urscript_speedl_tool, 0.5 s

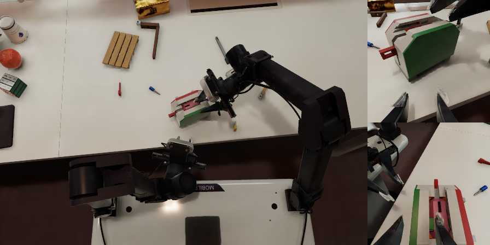R 52 788 331, -79 51 -34, -41 -2 91, 34. L -3 854 228, 22 31 92, 97 0 -23, 34. Camera 902, 0 95 33, 100 1 0

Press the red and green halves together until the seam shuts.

speedl(in_tool([0.003, 0.005, 0.000, 0.04, -0.19, 0.06]), a=5) # right
rq_move(34) # right
speedl(in_tool([0.000, 0.000, 0.000, 0.00, 0.00, 0.00]), a=5) # left
rq_move(152) # left
